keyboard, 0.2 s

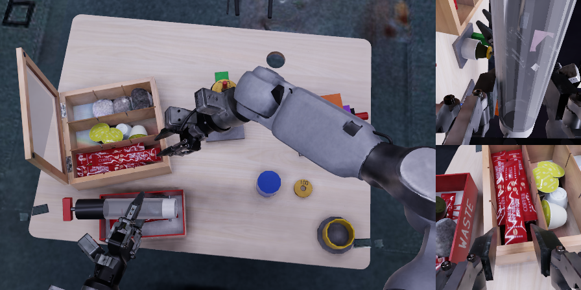R -131 1056 313, -71 69 -15, -16 4 99, 37. L -150 974 175, 35 15 93, -8 -98 19, 40. Camera 1165, 0 96 29, 100 0 0

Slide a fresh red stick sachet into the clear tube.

R> a4 w1 q1 x1 L> x40
